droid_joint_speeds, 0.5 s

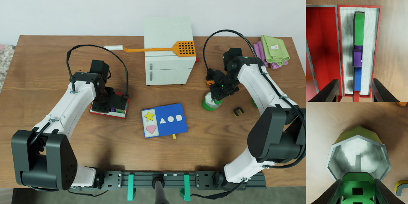R joints -1 109 83 -64 -1 -25, 349 -261 99, -2 1 -100, 40 -92 -1, 31. L joints -7 96 67 -57 0 93, 304 220 101, 5 0 -100, -99 16 -5, 35. Camera 67 33 794, 34 -1 -94, 0 -100 1

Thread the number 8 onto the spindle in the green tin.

[0.00, 0.07, -0.05, 0.08, 0.00, -0.01, 0.72, 0.00, 0.00, 0.00, 0.00, 0.00, 0.00, 0.60]
